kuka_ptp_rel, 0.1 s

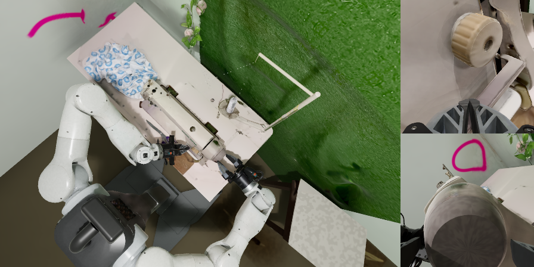R joints -50 -45 41 -56 66 23 82, 449 -142 162, 6 100 -3, 73 -6 -68, 79. L joints 167 55 -120 -129 -82 -9 50, 371 34 92, 66 -45 -60, -70 -66 -27, 0. Camera 326 -98 1133, 14 13 -98, 69 -72 1

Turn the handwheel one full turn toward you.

R: PTP_REL {A1 0.32, A2 -0.14, A3 -0.67, A4 0.11, A5 2.85, A6 9.57, A7 -1.65}
R: GRIP(79.6)
L: PTP_REL {A1 -1.05, A2 1.64, A3 1.28, A4 0.00, A5 -1.11, A6 -2.04, A7 0.24}
